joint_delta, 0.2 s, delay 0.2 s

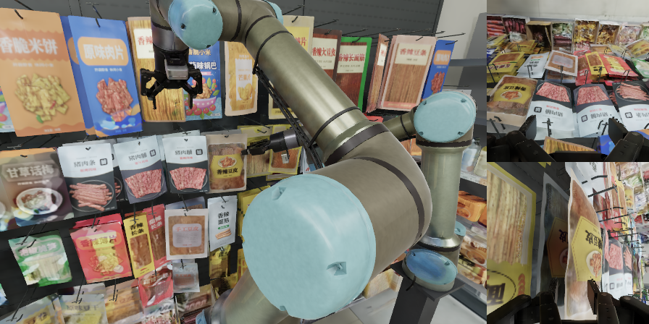R joints 114 -81 112 -190 -62 -10, 495 194 1011, 55 77 -32, -81 58 0, 39. L joints 103 -117 80 -83 -96 10, 307 485 1229, 51 1 -86, -2 100 0, 88. Camera -380 558 1317, 87 -35 -35, -38 -93 0

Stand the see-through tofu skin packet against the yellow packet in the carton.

R503522480502517494499
